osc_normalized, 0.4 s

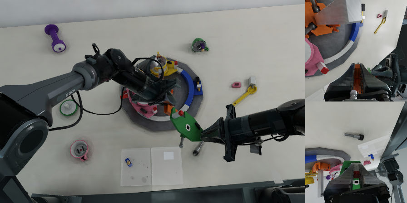R 175 -135 92, 4 74 -67, -93 26 24, 10. L 279 -41 111, -11 -64 -76, -7 -75 65, 12. Camera 2 0 695, 43 2 -90, -4 -100 -4

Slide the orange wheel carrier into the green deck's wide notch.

[-0.027, 0.040, -0.027, 0.021, 0.014, -0.022, 1.00, 0.029, -0.058, 0.022, -0.079, 0.028, 0.087, 1.00]
